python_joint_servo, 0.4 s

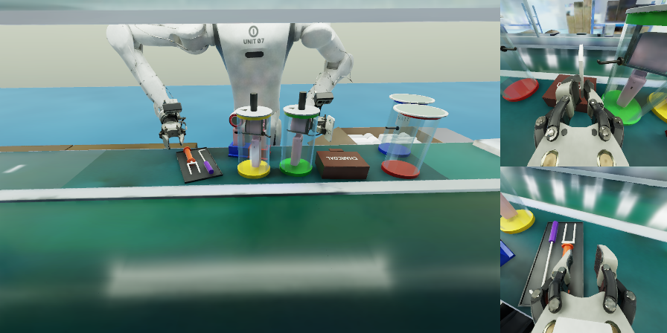R joints -36 4 -35 -121 -28 23 -49, 253 -303 80, 88 36 -32, 39 -92 3, 41. L joints -48 53 119 -118 53 44 49, 245 274 131, 99 16 1, 16 -99 0, 5. Camera 1059 6 441, -87 -2 -50, -2 100 -1
right.servo_j([-0.629, 0.073, -0.619, -2.109, -0.487, 0.405, -0.850])
right.gripper.move(0.041)
left.servo_j([-0.846, 0.922, 2.077, -2.056, 0.920, 0.769, 0.856])
left.gripper.move(0.005)

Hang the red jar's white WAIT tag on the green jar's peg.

right.gripper.move(0.042)
left.servo_j([-0.840, 0.966, 2.077, -2.051, 0.962, 0.764, 0.838])
left.gripper.move(0.000)
